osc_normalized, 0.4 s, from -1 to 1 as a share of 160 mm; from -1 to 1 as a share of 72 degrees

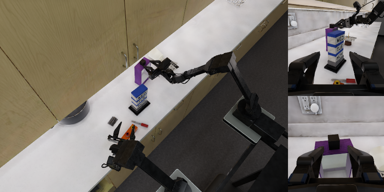R 613 -157 200, 99 2 -16, 2 -100 1, 51. L 404 213 196, 51 -86 11, -86 -51 0, 64. Camera 29 487 1264, 35 -37 -86, -71 -70 1

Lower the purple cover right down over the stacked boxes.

[0.076, 0.023, -0.009, 0.001, 0.000, 0.061, -0.61, 0.000, 0.000, 0.000, 0.000, 0.000, 0.000, -0.99]
